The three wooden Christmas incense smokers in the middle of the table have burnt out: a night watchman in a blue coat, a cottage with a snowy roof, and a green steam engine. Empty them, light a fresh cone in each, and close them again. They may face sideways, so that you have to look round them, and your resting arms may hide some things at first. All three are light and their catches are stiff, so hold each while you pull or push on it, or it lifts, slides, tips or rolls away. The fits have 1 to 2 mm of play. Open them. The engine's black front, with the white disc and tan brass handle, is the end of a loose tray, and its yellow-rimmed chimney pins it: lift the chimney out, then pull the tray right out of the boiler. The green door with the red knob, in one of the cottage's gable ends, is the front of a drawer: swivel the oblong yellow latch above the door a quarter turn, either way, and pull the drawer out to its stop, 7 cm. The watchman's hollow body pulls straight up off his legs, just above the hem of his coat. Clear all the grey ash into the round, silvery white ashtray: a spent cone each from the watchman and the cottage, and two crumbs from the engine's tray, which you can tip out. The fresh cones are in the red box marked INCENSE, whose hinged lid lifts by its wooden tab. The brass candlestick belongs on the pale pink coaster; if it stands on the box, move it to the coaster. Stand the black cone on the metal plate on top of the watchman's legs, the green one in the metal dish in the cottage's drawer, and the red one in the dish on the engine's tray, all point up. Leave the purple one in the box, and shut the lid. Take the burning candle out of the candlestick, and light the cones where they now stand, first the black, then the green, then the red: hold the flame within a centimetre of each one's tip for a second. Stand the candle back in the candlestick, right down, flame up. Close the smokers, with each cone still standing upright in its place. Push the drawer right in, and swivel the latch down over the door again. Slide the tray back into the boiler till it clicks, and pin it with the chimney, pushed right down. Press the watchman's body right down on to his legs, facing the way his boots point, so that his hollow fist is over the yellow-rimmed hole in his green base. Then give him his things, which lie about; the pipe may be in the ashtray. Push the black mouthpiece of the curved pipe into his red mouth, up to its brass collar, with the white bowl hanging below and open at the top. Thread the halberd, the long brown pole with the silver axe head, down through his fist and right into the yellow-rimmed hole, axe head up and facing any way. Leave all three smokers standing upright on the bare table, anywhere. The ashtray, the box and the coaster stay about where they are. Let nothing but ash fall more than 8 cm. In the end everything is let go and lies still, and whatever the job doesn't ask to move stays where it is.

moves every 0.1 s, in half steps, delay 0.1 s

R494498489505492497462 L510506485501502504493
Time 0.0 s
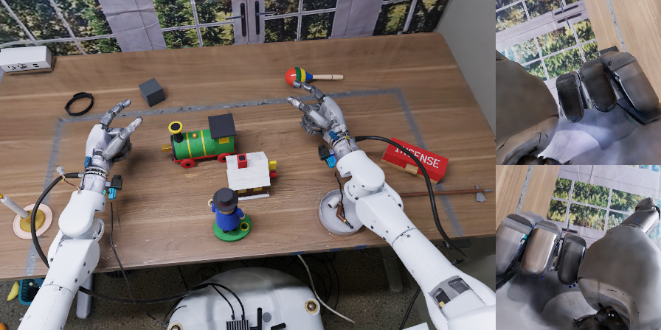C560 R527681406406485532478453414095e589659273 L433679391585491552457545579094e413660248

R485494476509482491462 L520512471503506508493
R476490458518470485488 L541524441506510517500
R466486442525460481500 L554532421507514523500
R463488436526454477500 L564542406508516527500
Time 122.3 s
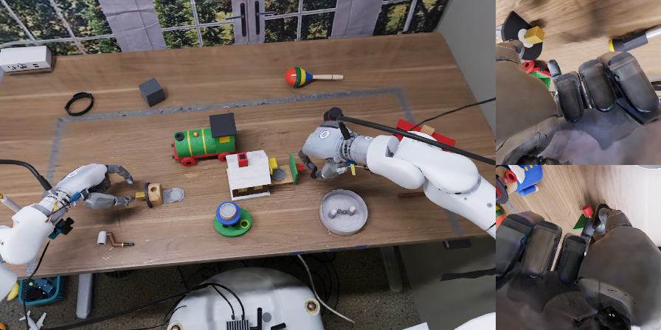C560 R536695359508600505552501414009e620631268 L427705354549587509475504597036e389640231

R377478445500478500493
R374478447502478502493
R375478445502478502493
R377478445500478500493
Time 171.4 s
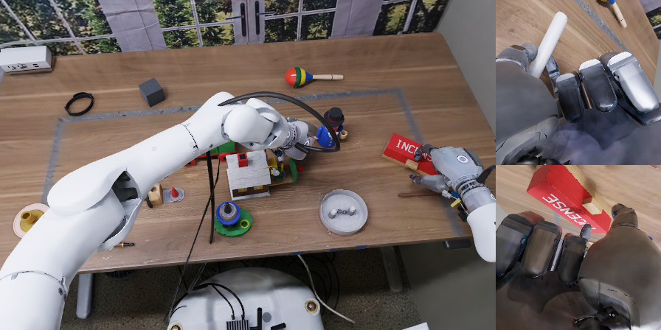C560 R606704367485591539471533410037e617637231 L520703388471560575595525518010e444623306

L498500502
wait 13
L500492514
L500486530
L499456532
L500432526
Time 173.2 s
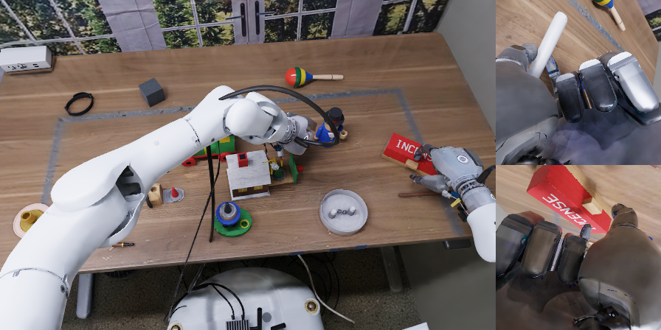C560 R606704367485591539471533410037e617637231 L519700392470560574595525518010e445619308

L496396516502498500492
L487374508502496498492
L448390494503486496492
L409418485505476497492
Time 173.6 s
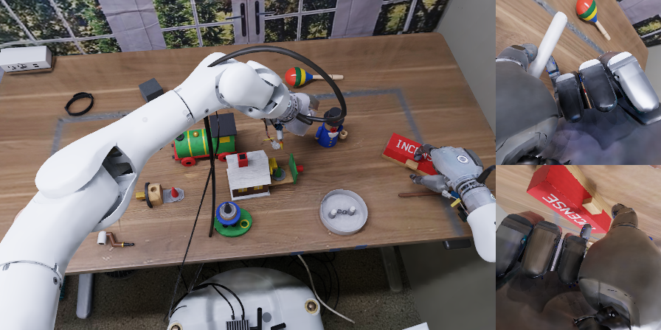C560 R606704367485591539471533410037e617637231 L516682393468560573594525521010e442614309

L381464472503470496492
L378490466503468494492
L374504463503466494492
L376506464501466494492
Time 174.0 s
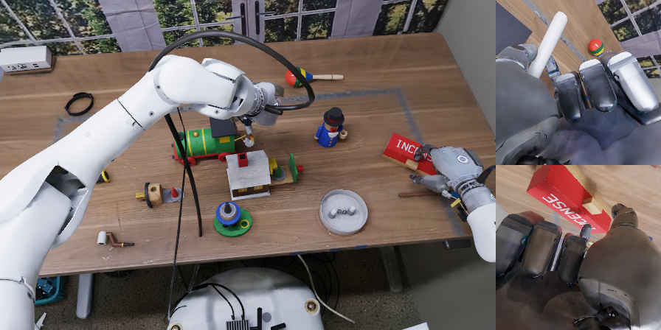C560 R606704367485591539471533410037e617637231 L493674388454559566588523542010e424620304

L374504463501468496492e411524442
L374502463503468496492e414516437
L372502465503466496492
L372504463501466496492
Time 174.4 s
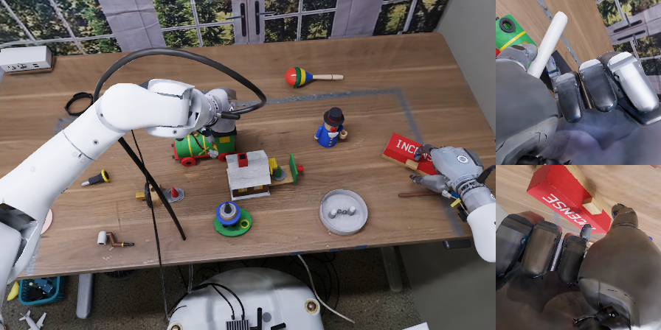C560 R606704367485591539471533410037e617637231 L468674381441560554576520561010e407625292

L372514463503466496492
L374524463503466496492
L400566467500474498492
L427596475500482500492
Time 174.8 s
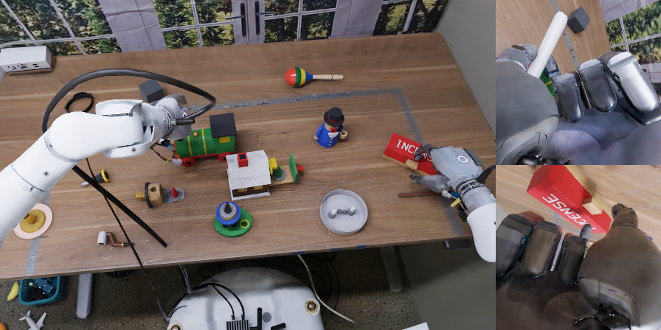C560 R606704367485591539471533410037e617637231 L441678375431560539559516580010e394628278

L467612479496492499492
L490610484
L501582490
L503560490
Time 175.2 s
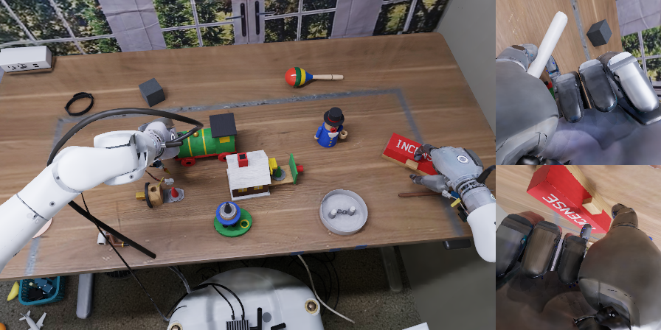C560 R606704367485591539471533410037e617637231 L437697373429561536556517581010e393633271

L503530494
L503512494
L502502498
hold
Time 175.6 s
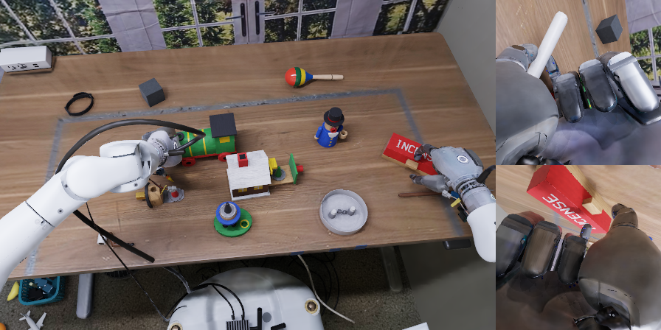C560 R606704367485591539471533410037e617637231 L437701372429561536556517581010e394635270

hold
L503510496
L505516493
L506522489
L508524489
L506524489
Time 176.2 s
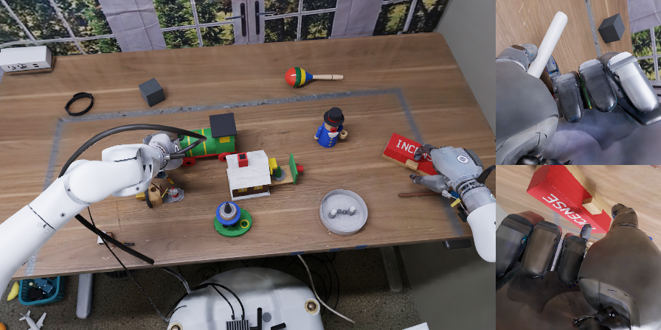C560 R606704367485591539471533410037e617637231 L438703371429561536556517581010e394636269

L506524489
L503516492
L503508494
hold
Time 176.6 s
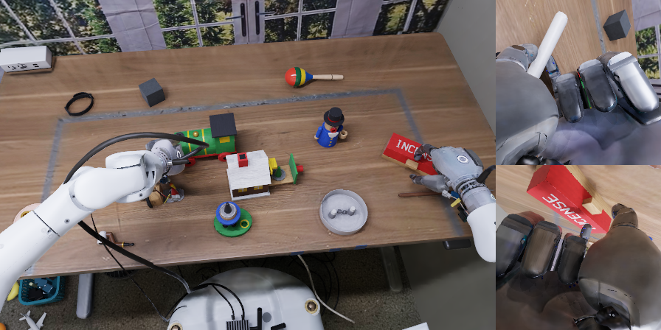C560 R606704367485591539471533410037e617637231 L438706370429561536556517581010e395637269

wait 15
L495486505500498498492
L490472513
L469464507507490483492
L451460503511480469492
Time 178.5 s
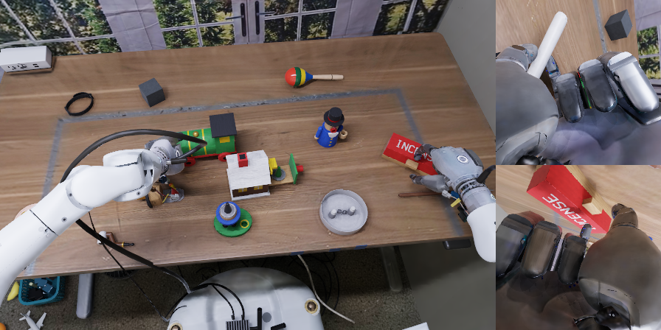C560 R606704367485591539471533410037e617637231 L438704370432564535556515582010e393635267

L427472487510472459492
L425480477511470451492
L415484471511466451492
L416488469511466453492
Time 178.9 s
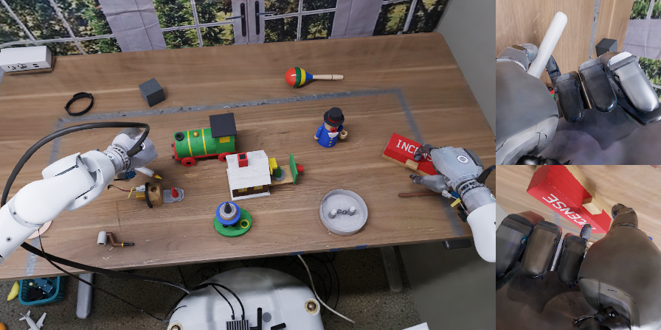C560 R606704367485591539471533410037e617637231 L427699367450582529540492591010e384628253

L418490470509468453492
L418490468509470453492
L412492469509468453492e489452440
L412494467509468455492e495462449
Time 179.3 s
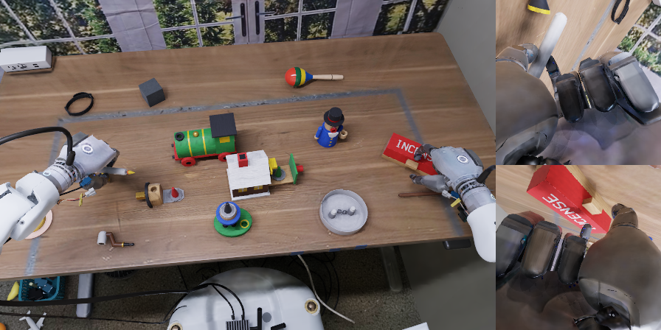C560 R606704367485591539471533410037e617637231 L414695362479594528513475596010e377615239

L418496466509468451492
L420498464507468453492
L421500462505468452492
L422498464507470451492e516558436
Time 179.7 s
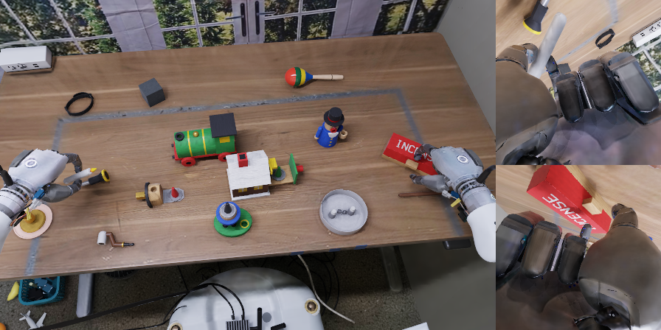C560 R606704367485591539471533410037e617637231 L397692356511594533476470592010e378613229

L422496466509468451492e525586427
L419488472512464447492
L423482476512466447492
L423486476512468449492
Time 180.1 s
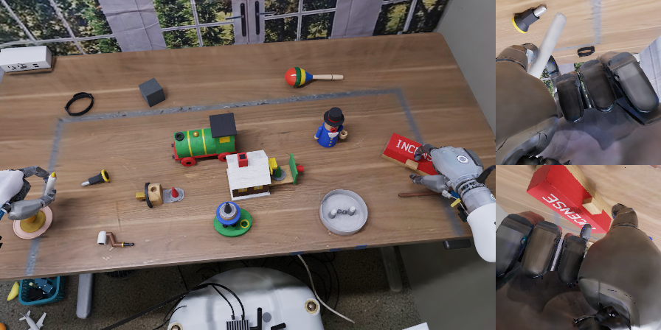C560 R606704367485591539471533410037e617637231 L383690349536582545447479582010e382624218

L425492475511468451492e530556472
L427492475511468451492e532554476
L434500478511472453492
L442508481510476459492
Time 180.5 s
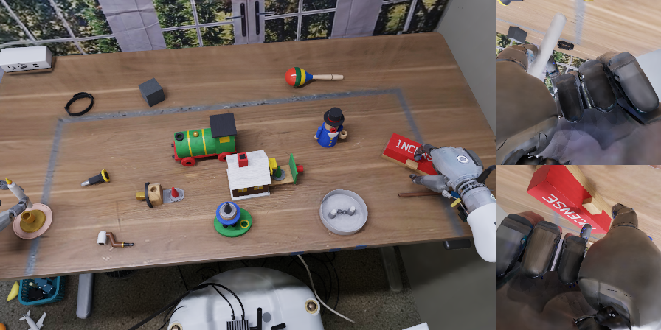C560 R606704367485591539471533410037e617637231 L371689344550565557428494569010e387632214

L467522491505486479492
L490530501501494494492
L499514506
L497502506
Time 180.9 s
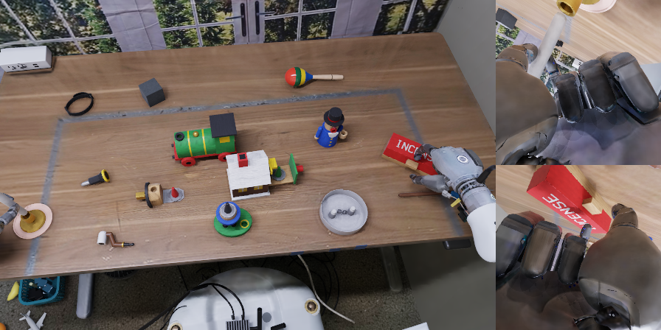C560 R606704367485591539471533410037e617637231 L366694342553556563422503563010e390638214

L497496504
L497496504
L500496502
L500496502
L499496504
L497496504
L497496504
L497496504
L497496504
L497496504
hold
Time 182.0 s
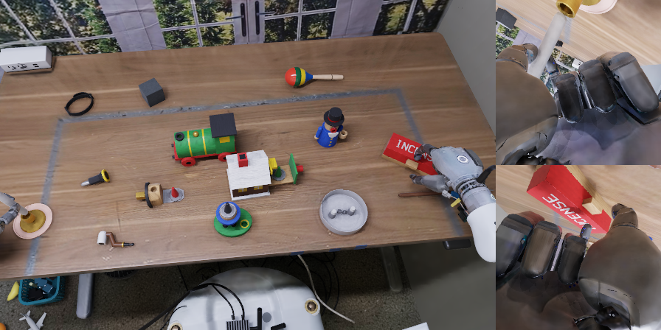C560 R606704367485591539471533410037e617637231 L366694342553556564422503563010e390639215

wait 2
L500506498
L500512498
L502510498
L502510498
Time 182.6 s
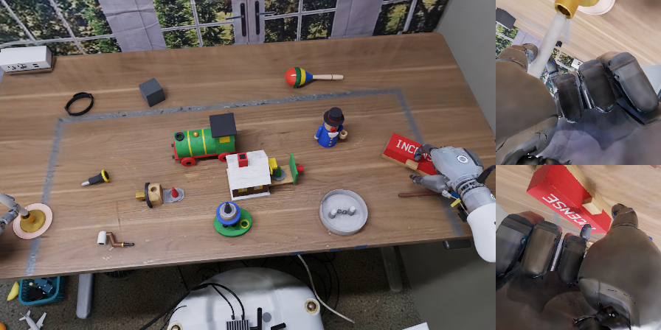C560 R606704367485591539471533410037e617637231 L365695342553556564422503562010e391640215

L502512500
L502512500
L502516498
L503522496
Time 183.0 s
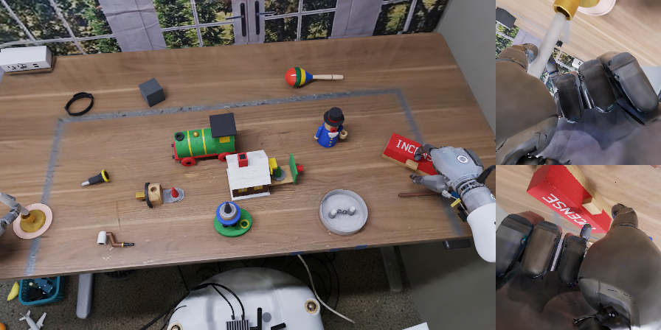C560 R606704367485591539471533410037e617637231 L365696343553555565422502563010e391641217

L503524494
L500500500500500500492
hold
hold
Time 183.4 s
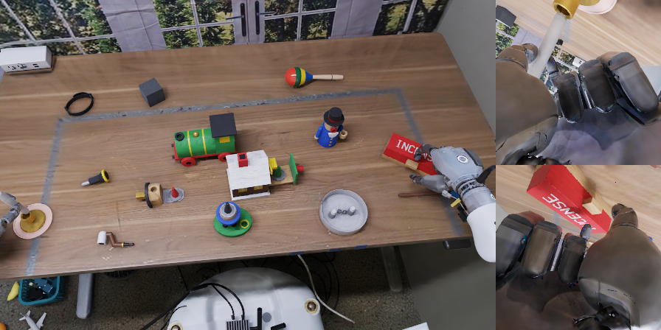C560 R606704367485591539471533410037e617637231 L365696343553554565422501563010e392642217

hold
hold
L502498500
L502494500
L500494500
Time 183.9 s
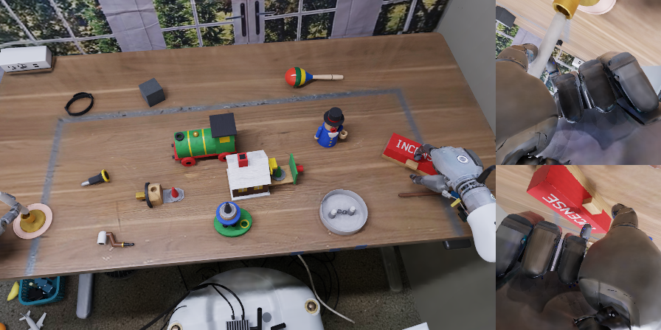C560 R606704367485591539471533410037e617637231 L365695343553555565422502563010e392641217

L500494500
L500496500
hold
hold
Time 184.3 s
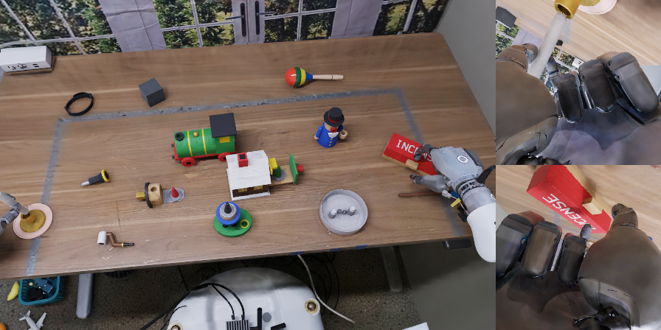C560 R606704367485591539471533410037e617637231 L365695343553555565422502563010e391641216

L500496502
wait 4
L501502496
L503504492496500499492
L503506492
L503504494
L500504498
L500502498
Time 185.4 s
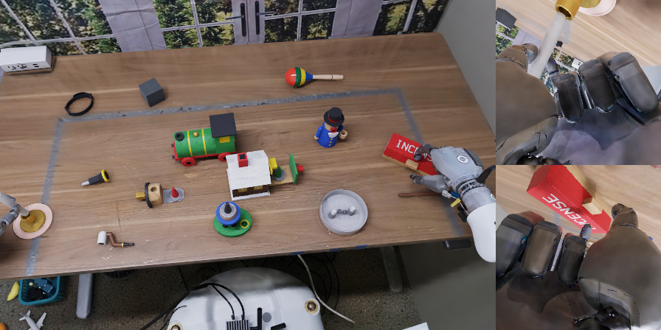C560 R606704367485591539471533410038e617637231 L366695342553556564422503563010e391640215

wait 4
L502508500
L502514500
L502514500
L502516500
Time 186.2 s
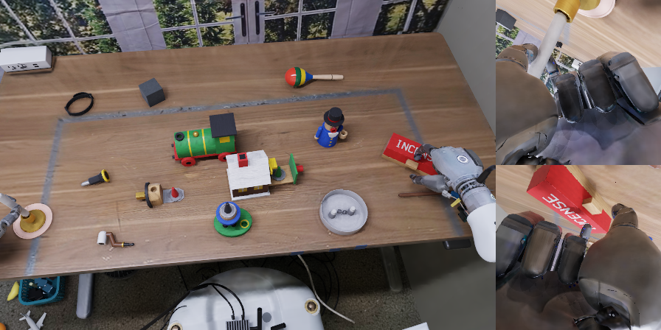C560 R606704367485591539471533410038e617637231 L366696342553555564422502563010e391640216

L500500500
L500500500500500500492
hold
hold
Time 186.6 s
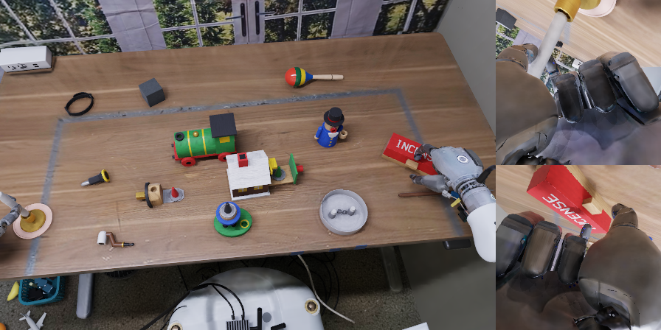C560 R606704367485591539471533410038e617637231 L366696342553555564422502563010e391641216

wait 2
L500496500
L500492500
L500492500
L500496500
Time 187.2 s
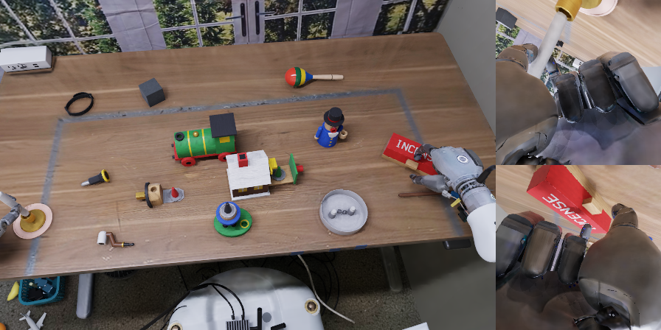C560 R606704367485591539471533410038e617637231 L366695342553555564422502563010e391641216

hold
hold
L498504500
L498510498498500500493
L498512498
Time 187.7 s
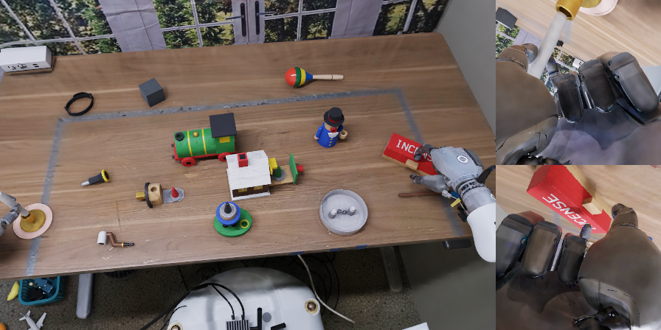C560 R606704367485591539471533410038e617637231 L366695342553555564422502563010e391640216

L500514498
L500516500
L502516500
L502514500
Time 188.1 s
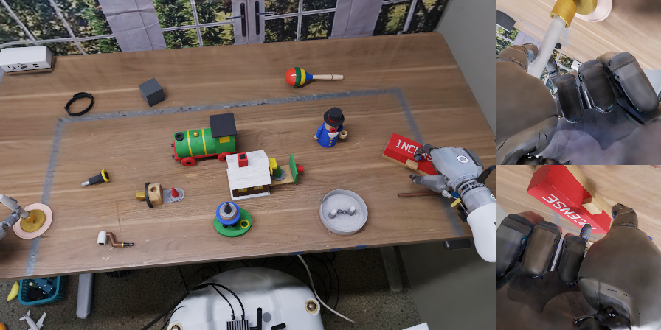C560 R606704367485591539471533410038e617637231 L365698342553556564422503563010e392642217

L502514500
L500514502
L500508502
hold
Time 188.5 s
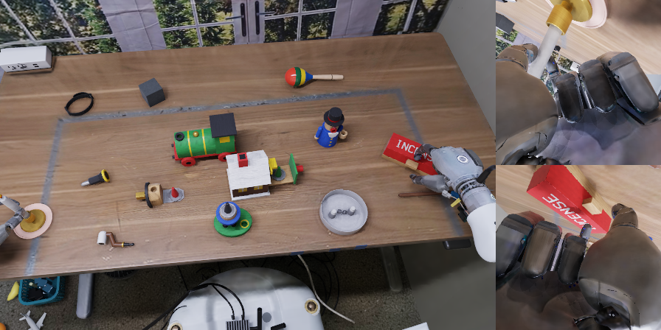C560 R606704367485591539471533410038e617637231 L365700342553556564422503563010e393643219

hold
hold
R480500501495496505500 L502500500500500500540
R461500504493492509500 L502500500500500500540
R426498511491486517500 L502500500500500500525
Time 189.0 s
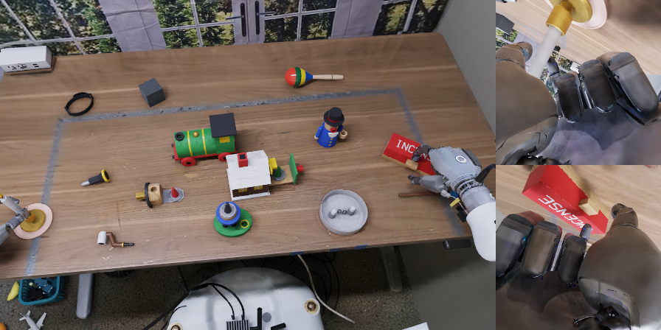C560 R603704367482592535472530409038e617637232 L366700342553555564422503563042e393643219

R401500512486482524500 L500502500500500500505
R385500513484478528500 L500482500
R382498517483478530500 L500462498
R378500516483476530500 L508432499
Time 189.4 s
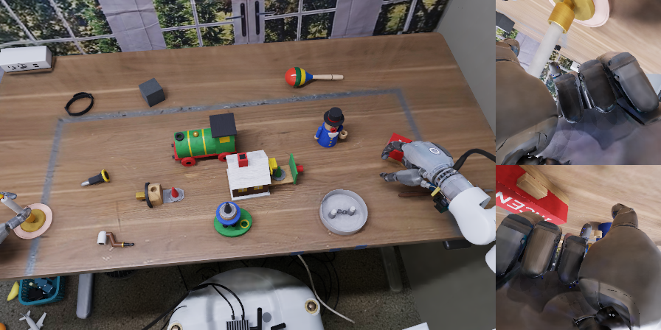C560 R581704369460589520482514403038e617639241 L365697342553555564422503563046e391640216

R378500516483476530500 L518418501498504500500
R380500519483476530500 L542402504498508500500
R380500519484478528500 L558394505500512500500
R394500517486480524500e473522571 L574392507500514500500
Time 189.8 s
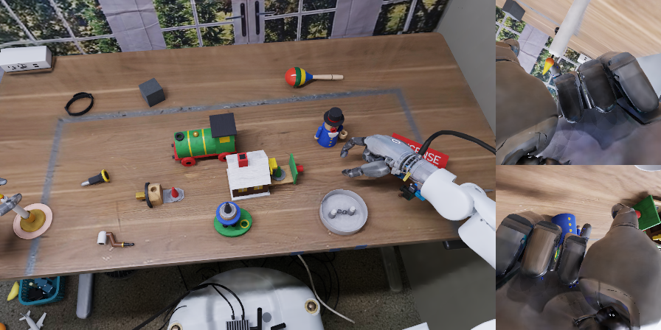C560 R556705372440580501497499400038e614644254 L372678344556554562424504565046e387629208

R407500515489482523500e472520565 L575398509498514500500
R438502511492488515500 L595414514498516500500
R454500507494492511500 L607428518500518500500
R479500505497496506500 L622456520500520498500
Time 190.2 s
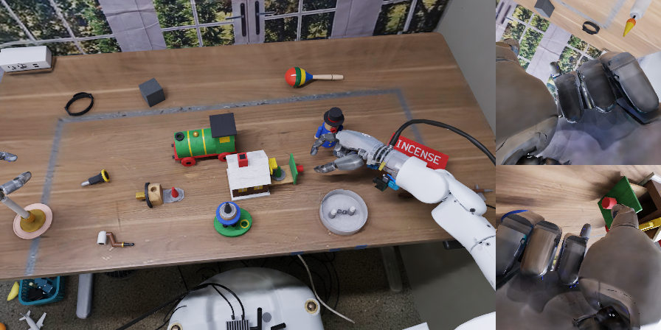C560 R543705373431572491506493400038e609648263 L386662347561555557430504571046e384621204

R493500503 L628476521500522498500
L632494522498522498500
L632498524498522498500
L634498524498522498500e491514547
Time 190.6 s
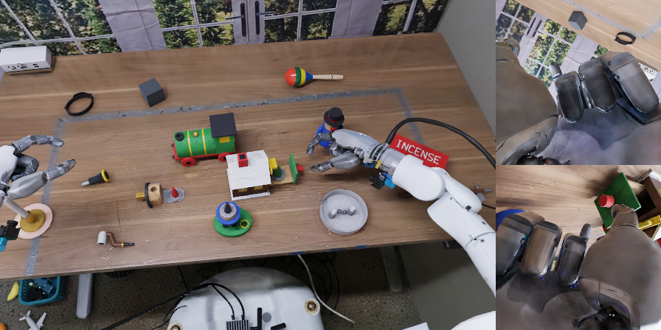C560 R542705374430571489508493401038e608649265 L414657352570554546442506581046e382618210

L634500524499522496500e494522552
L634496526501522496500
L633496528500522498500
L634500526500522498500e507548564
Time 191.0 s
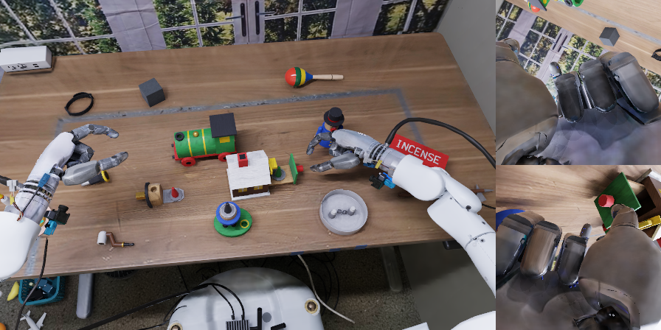C560 R541705374430571489508493401038e608649265 L437657356577553537453508588046e381621219

L632504524500522498500e522580556
L631514527501520494500
L627526529503522494500
L612558525499518494500
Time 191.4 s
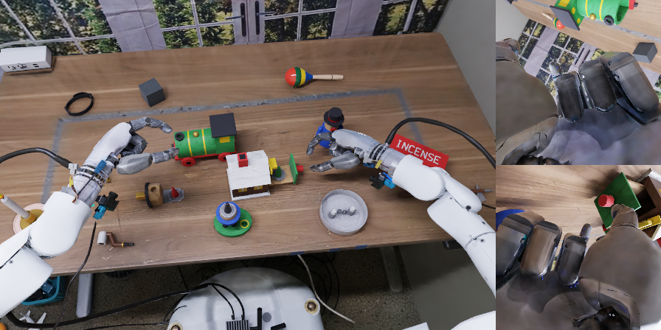C560 R541705374430571489508493401038e608649265 L462661360581553525467508594046e385633231

L596578522499514496500
L579584516499512496500
L565580512499510496500
L543560508498506498500
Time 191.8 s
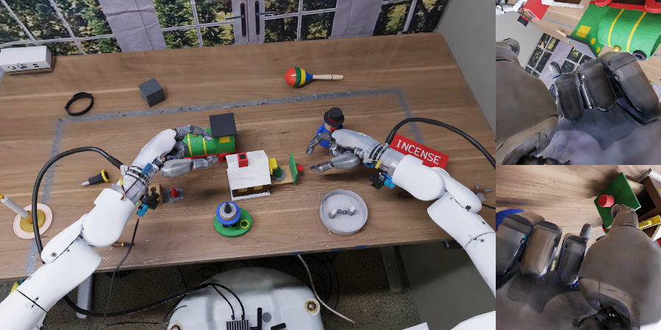C560 R541705374430571489508493401038e608649265 L481678364585550516477508597046e395648241

L529542506498506500500
L514518504
L504506503
hold
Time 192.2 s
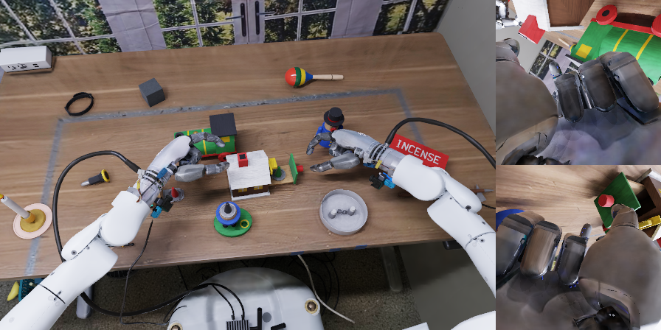C560 R541705374430571489508493401038e608649265 L484683365585550514479509597046e400652245

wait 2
R488510498 L518510501
R476522496 L532520503500498500500
R469532493 L542524506
R469532493 L542526506
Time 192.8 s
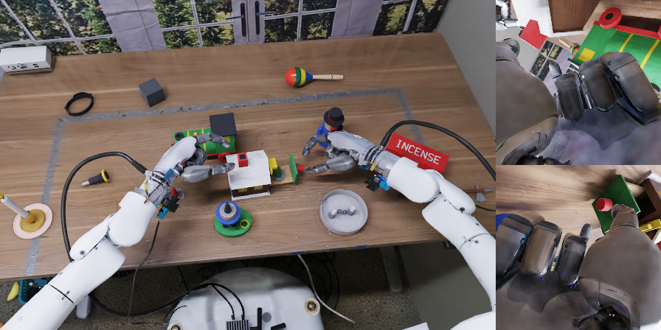C560 R538707374430571489508493401038e606650265 L488685365585551514479509597046e402653246

R474526496 L535520507
R480522497 L529518506
R490512501 L516510504
R498506500 L506504501
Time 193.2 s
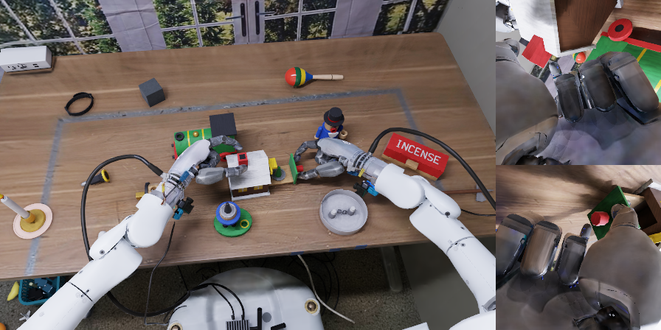C560 R533712373430571489508492401038e604652265 L495689366585550514479509597046e406656248

hold
hold
hold
hold
L500500502500498500460
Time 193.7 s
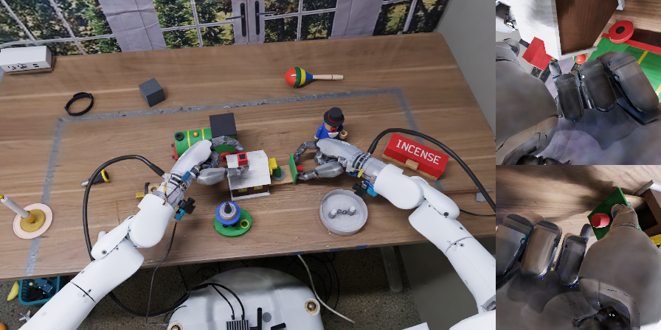C560 R533712373430571489508492401038e603652265 L495689366585550514478509597046e407657248

L500502502500498500460
L502502498500500500482
L502500498500500500483
L500500498500500500483
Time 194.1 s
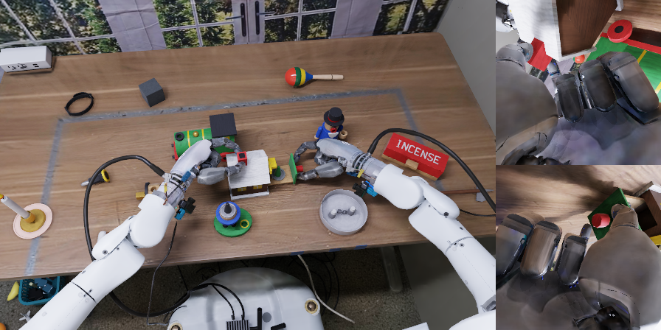C560 R533713373430571489508493401038e603652265 L495689367585551515478509597019e407657248

L500500498500500500483
L500510498
L500514498
L500512498
L500512498
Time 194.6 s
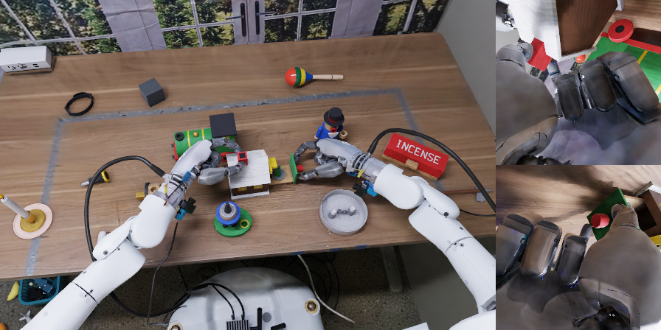C560 R533713373430571489508493401038e603652265 L496690367585550516478508597019e407657248

L498512498
L498514498
L499514496
L499514496
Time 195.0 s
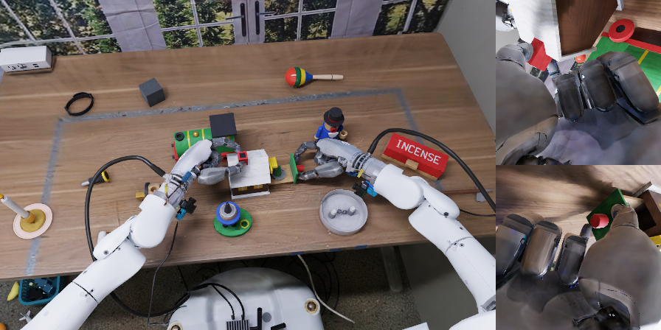C560 R533713373430571489508493401038e603652265 L496690367585550516478508597019e408657248

L499514496
L499514496
L499514496
L499514496
L499516496
L499516496
R500500500500500500461 L499516496
R498500500500500500461 L499516496
R500500500500500500488 L497514495
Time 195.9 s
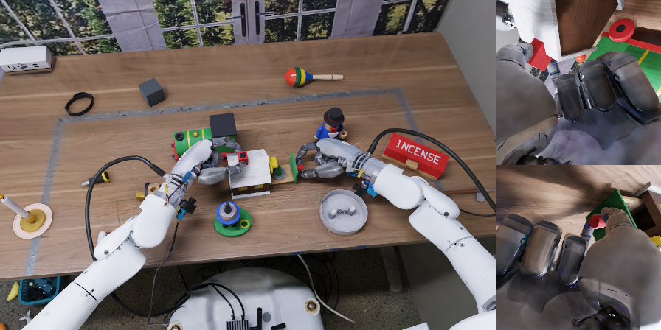C560 R533713373430571489508493401014e603652265 L496690367585550516478508597019e408657248

R500500500498500500488 L497514495
R498500500500500500488 L499514496
L499516496
L497516495
